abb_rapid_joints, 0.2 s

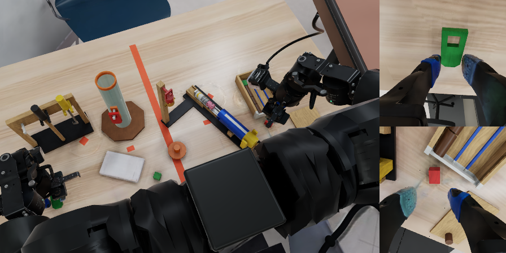R joints 22 62 -53 85 55 12 -54, 225 -274 60, 8 5 -100, 55 -83 0, 35. L joints -9 -34 8 70 -35 -2 82, 220 301 36, -8 2 -100, 3 -100 -2, 23. Camera -46 67 798, 39 -16 -91, -37 -93 0
T_ROB_R: MoveAbsJ [21.5,62.2,-53.4,84.8,54.5,12.0,-54.2], vmax, fine, tool0;
T_ROB_R: g_MoveTo 35.4;
T_ROB_L: MoveAbsJ [-9.0,-34.3,8.2,69.9,-34.7,-1.9,81.5], vmax, fine, tool0;
T_ROB_L: g_MoveTo 23.5;

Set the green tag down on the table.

T_ROB_R: g_MoveTo 35.5;
T_ROB_L: MoveAbsJ [-12.5,-34.8,12.7,64.1,-35.7,-2.3,80.9], vmax, fine, tool0;
T_ROB_L: g_MoveTo 0.0;
